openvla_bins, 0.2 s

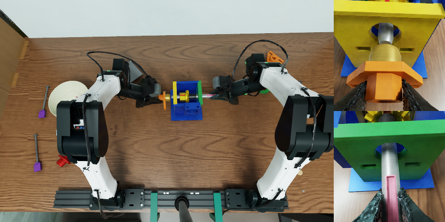R 184 -62 766, -78 21 59, -1 -95 32, 16. L -31 -54 776, 84 17 51, 2 93 -35, 27. Camera 799, -4 -34 -94

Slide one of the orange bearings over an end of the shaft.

128 128 128 128 128 128 0 128 128 128 127 128 128 0
